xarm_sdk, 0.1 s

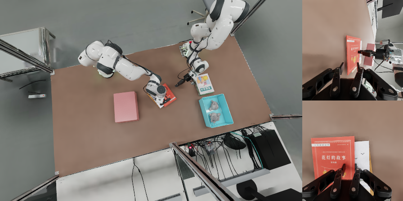R 465 6 30, -2 8 -100, 33 -94 -8, 34. L 383 204 87, 27 -81 -53, 18 -50 85, 46. Camera 696 -162 1167, -20 5 -98, 24 97 0
right.set_servo_cartesian([464.9, 5.5, 29.8, -175.2, -0.7, 19.5])
right.set_gripper_position(336)
left.set_servo_cartesian([383.1, 204.5, 87.4, 121.9, 0.9, 18.9])
left.set_gripper_position(451)

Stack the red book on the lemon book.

right.set_servo_cartesian([461.3, 12.8, 30.8, -175.7, 0.0, 19.6])
right.set_gripper_position(338)
left.set_servo_cartesian([400.4, 182.2, 45.3, 123.2, 0.1, 19.4])
left.set_gripper_position(442)
